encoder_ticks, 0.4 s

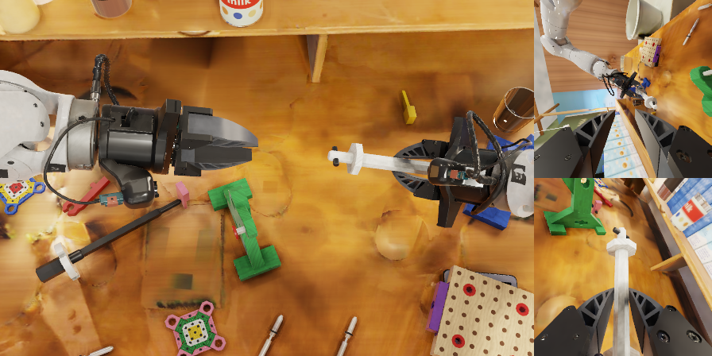R joints 51 -38 -92 -120 50 -12 -3, 408 -182 126, 48 57 -67, 86 -16 48, 20. L joints 131 48 -98 -109 24 -36 52, 361 56 286, 1 -97 -26, 1 26 -97, 40. Camera 94 39 784, 42 -1 -91, -4 -100 0
2625,1611,1002,681,2614,1912,2010,20,3536,2599,931,807,2322,1638,2636,40

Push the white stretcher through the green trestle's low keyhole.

2597,1613,992,678,2525,1927,1935,0,3536,2599,931,807,2322,1638,2636,41
